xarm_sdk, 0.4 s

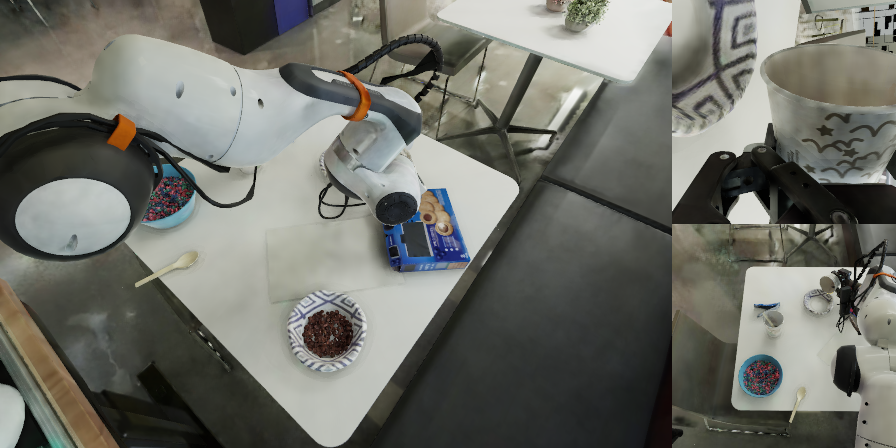R 881 -85 105, 76 54 -36, 34 13 93, 72. Camera 313 -405 650, 43 37 -82, 64 -77 -1
arm.set_servo_cartesian([880.7, -85.4, 105.2, 110.9, -5.0, 123.6])
arm.set_gripper_position(698)

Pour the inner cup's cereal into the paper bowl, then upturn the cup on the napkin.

arm.set_servo_cartesian([878.2, -68.3, 98.3, 110.7, 12.7, 129.4])
